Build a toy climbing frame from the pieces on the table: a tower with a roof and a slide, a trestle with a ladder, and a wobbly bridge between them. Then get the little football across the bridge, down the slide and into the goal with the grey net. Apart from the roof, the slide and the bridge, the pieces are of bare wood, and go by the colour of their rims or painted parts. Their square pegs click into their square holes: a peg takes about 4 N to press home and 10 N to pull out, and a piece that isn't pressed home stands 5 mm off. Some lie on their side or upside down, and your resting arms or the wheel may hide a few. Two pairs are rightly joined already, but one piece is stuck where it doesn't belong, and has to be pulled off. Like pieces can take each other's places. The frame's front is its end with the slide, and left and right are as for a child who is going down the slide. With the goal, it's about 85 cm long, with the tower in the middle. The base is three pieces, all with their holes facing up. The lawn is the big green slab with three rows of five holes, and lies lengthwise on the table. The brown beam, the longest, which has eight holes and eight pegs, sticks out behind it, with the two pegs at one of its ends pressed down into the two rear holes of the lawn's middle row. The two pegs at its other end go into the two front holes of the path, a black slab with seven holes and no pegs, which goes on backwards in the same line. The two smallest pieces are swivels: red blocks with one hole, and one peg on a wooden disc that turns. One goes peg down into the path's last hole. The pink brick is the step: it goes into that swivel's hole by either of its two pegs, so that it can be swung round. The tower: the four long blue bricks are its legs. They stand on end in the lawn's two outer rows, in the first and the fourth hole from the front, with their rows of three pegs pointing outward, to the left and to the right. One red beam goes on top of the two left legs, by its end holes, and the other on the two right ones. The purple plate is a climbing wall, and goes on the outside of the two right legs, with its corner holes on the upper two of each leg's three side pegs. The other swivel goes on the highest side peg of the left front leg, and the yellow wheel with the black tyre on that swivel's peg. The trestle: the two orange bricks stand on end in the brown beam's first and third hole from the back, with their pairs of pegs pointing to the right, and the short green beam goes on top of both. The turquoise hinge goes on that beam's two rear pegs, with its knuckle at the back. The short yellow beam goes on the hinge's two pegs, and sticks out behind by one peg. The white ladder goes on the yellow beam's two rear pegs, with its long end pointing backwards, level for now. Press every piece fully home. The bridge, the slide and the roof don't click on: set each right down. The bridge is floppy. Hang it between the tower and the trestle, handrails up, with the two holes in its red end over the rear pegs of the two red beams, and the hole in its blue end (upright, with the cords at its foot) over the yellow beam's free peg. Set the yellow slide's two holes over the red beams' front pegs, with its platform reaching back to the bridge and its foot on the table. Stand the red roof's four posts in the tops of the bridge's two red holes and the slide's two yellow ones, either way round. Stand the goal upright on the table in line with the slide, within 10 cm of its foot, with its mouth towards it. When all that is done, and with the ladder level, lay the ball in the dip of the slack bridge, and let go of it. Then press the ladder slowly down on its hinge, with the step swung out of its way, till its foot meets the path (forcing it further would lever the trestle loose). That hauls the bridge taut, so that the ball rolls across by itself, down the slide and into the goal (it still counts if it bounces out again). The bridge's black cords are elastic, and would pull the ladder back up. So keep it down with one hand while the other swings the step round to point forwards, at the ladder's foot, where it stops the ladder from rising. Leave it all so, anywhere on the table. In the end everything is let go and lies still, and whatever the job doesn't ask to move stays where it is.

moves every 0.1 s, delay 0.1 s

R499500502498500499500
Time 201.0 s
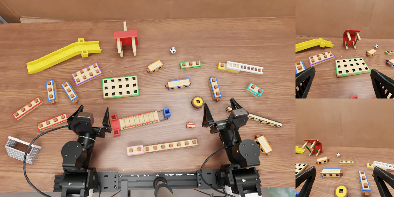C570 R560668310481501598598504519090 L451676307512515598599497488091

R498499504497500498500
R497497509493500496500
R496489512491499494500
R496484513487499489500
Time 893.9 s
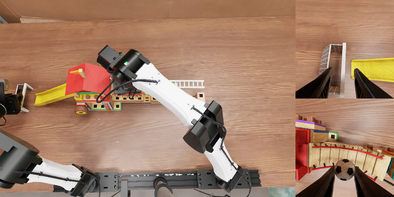C570 R481679325492598518599505513029 L367693325501570571600499500037

R503493498
R502494498
R501497498
hold
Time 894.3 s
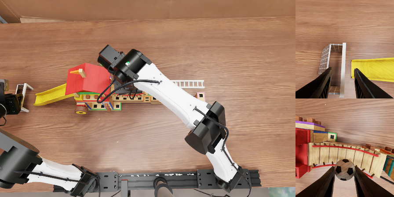C570 R482677325492598520599505512029 L367693325501570571600499500037

R500502498
R500502499
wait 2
R501504500498502499490
R502507501497504499490
R500513502495507499490
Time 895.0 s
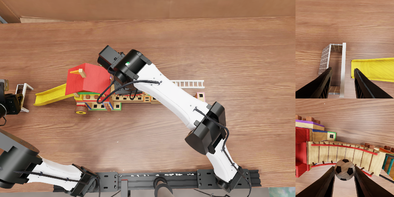C570 R483677324494598519599504511029 L367693325501570571600499500037

R498519504492509499490
R495524506492509500490
R493528507492509501490
R493526505493506501490
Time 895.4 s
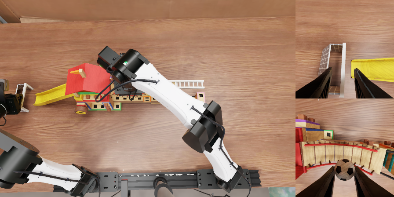C570 R483679323497599515600503505029 L367693325501570571600499500037

R494523506495504502490
R494521507496503502490
R497523506496502500490
R499524504496502499490
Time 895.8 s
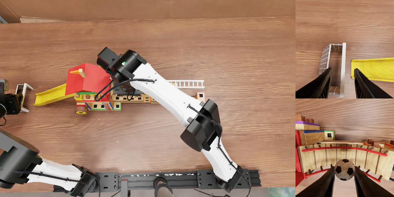C570 R481682324495599514600505502029 L367693325501570571600499500037

R499524504496502499490
R500522503496502499490
R500518503496501499490
R500516503496501499490
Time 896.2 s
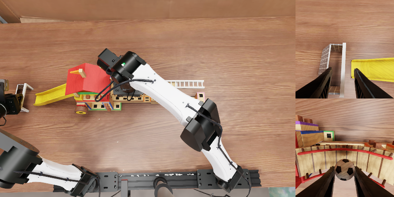C570 R481684324495599514600504502029 L367693325501570571600499500037

R500515504496501500490
R500515504496501500490
R500514503497501499490
R499511502
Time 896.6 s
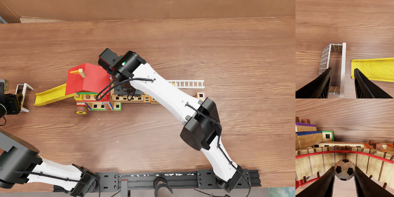C570 R482687325496599511600504500029 L367693325501570571600499500037

R498505500
R498501500
hold
hold
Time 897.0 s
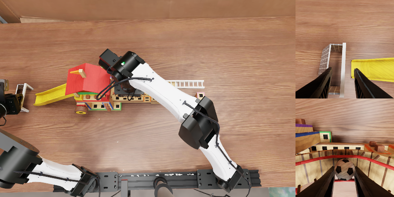C570 R481688325497599511600503500029 L367693325501570571600499500037

R499500500500500501514
R499500500500500501512
R500500500500500500510
hold
hold
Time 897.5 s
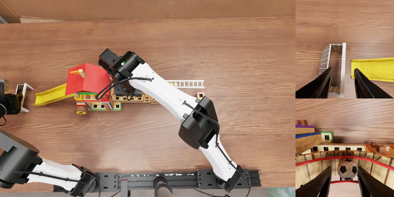C570 R481688325496599511600504500040 L367693325501570571600499500037

hold
R502499499
R502497499
R502490497501499499500
R500482496502497500500
R500473497505494501500
R498466498508491502500
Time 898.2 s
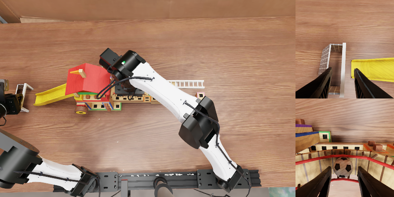C570 R482687325497599510600503500040 L367693325501570571600499500037

R496464499511489503500
R496461500513489504500
R497463500511491504500
R500470501509494503500
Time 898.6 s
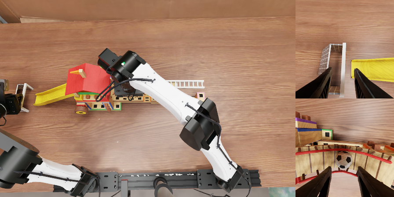C570 R482683324496599514600503508040 L367693325501570571600499500037

R501479501507496502500
R500481501506497502500
R500481501506498502500
R500480501506498502500
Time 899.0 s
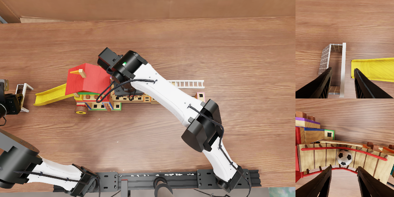C570 R482682324495599516599503511040 L367693325501570571600499500037

R500482500505498502500
R500487500504499501500
R500495500
hold
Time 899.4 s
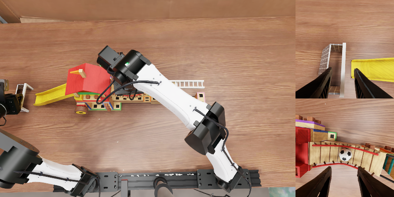C570 R482676324493598521599504513040 L367693325501570571600499500037

R500503500
R500503500
R500503500
R500503500
R500502500
R500502500
R500502500
R500502500
R500502500
R500502500
R500502500
R500502500
R500502500
R500502500
R500502500
R505493502 L510498498500501500500
R509485503500501500500 L521496496500502501500
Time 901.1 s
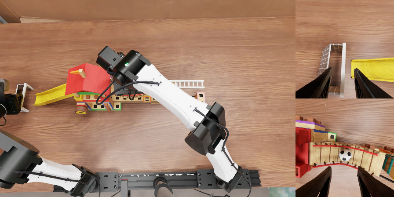C570 R482676324494598521599504513040 L368693325501570571600498500037

R519462507503502503500 L541490488499503503496
R527444511506501507500 L557485485498503504500
R543430514509501509500 L568482482497503504494
R555417515513500512500 L569483479496501504500
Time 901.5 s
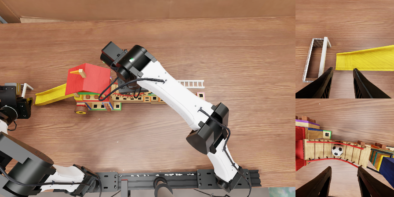C570 R488670325496598520599502511040 L382690320501571570600501497033

R566420511513499511500 L567487476496499502495
R574435507511497507500 L563489476496498501500
R580462502506497501500 L559489476496497501495
R582481501502497497500 L557488476497496501500
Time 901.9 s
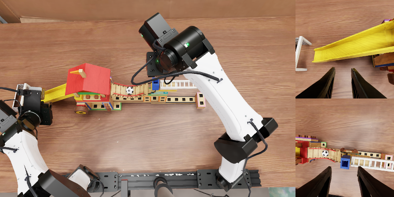C570 R511647330488593534599510507040 L407683312500572569600506493027

R581499497497497495500 L552487478499494501494
R580510495493496494500 L548488480500492500500
R574528491487496494505 L541490485501491498495
R568540490483496494505 L534492490501490497500
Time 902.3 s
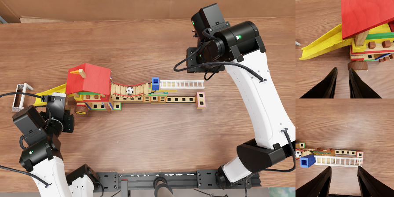C570 R544649332497596528600502502042 L430674305498568573599511492020

R556554488478496496500 L527493497502489497500
R548562489475497498500 L523495501502488496500
R537570491472498500500 L520495502503487496495
R529575493471499501500 L518493504504487496495
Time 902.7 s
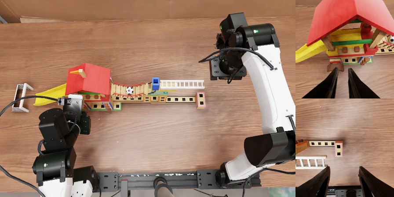C570 R563668328504600501600496500044 L444670305501564577599508492016

R519566494476500503500 L518492503505487496500
R512555496482501503500 L518491503506487495500
R506543496489501503500 L518488501508487494500
R503537495493501503500 L518487500510487493500
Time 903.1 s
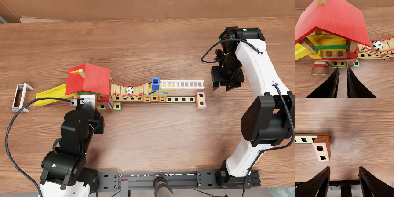C570 R569688327504597478600495499044 L455668305503560580600503494014

R501527495495500503500 L522484502512487490494
R500520495497500503500 L526484504513487488494
R499513497498500503500 L537484511514488484500
R499508497498501503500 L547486518514489481500
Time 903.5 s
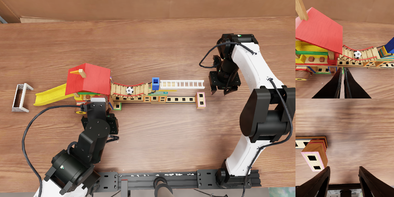C570 R569694326504597475600496500044 L469660306510545589599488495006

R499506498498501503500 L556490524512490480494
R499506498498501503500 L560494526510491480494
R499505498498501503500 L564497526507493482500
R499506498498501503500 L567494524506495482500
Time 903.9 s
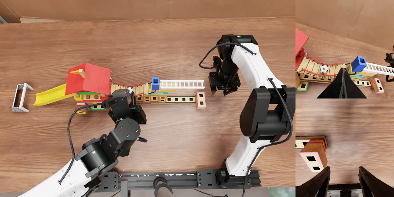C570 R569694326504597475600496500044 L490657314516530594594466495000

R499505498 L572488523507497482500
R499503499 L576484522507498483500
L575489519505498487500
L574493518504499491500
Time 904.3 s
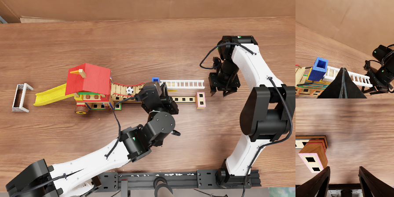C570 R569695325502596474600498499044 L519655322522519596585449490000

L561496514503499494500
L551499512503499496500
L534507508502498497500
L523514506502498498500
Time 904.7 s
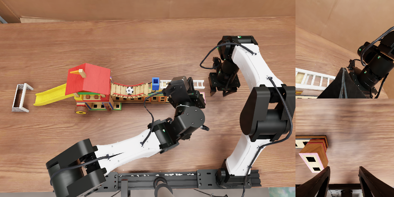C570 R569695325501596474600498499044 L537656326525515596582444487000

L512517503
L508515502
L505511501
L504510500499498503500
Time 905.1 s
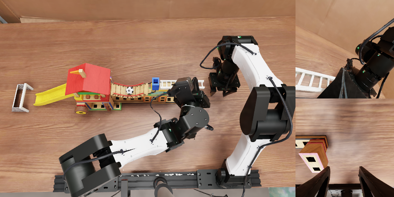C570 R569695325501596474600498499044 L539658327525513596580442487000

L504510500499498503500
L504510500499498503500
L504509500499499503500
L504509500499499503500
L504507500
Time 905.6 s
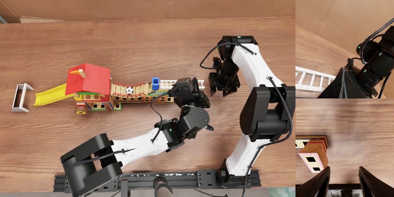C570 R569695325501596474600498499044 L539660327524514596581443488000

L503501500
L502498500
L501496501
L501498501
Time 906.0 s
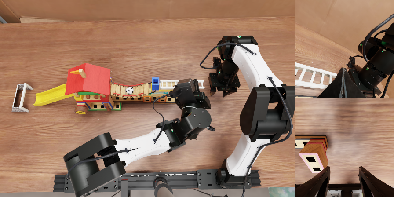C570 R569695325501596474600498499044 L540661327523514596582444488000

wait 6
L499502501
L499503501
L497506503500499500500
L496509504
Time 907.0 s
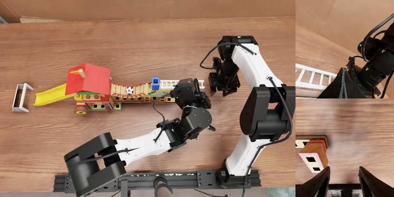C570 R569695325501596474600498499044 L540661327523514596582444489000

L496511505500498500500
L495514505
L494513504
L493511503
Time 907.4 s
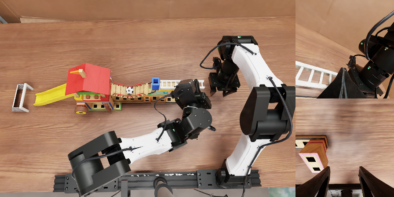C570 R569695325501596474600498499044 L541663328523514596582444489000

L494510501
L496513500
L498517499500499503500
L499519499500499503500
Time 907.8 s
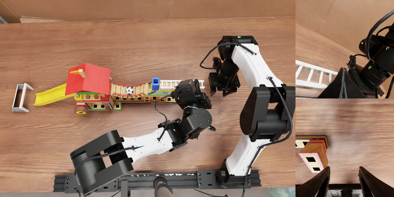C570 R569695325501596474600498499044 L542664328523513596581443489000

L499520500500499504500
L500519499500499505500
L500517498500500505500
L500517498500500505500
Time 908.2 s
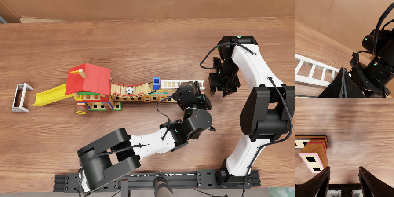C570 R569695325501596474600498499044 L543669328522514597582444489000

L500516499500500505500
L501517499500499505500
L500517499500499505500
L500515500500499504500
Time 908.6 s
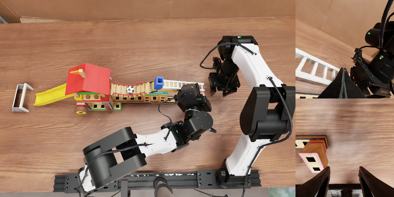C570 R569695325501596474600498499044 L544674328522515596585448489000

L500512500501499504500
L500512500501499503500
L499510500501499503500
L499507500
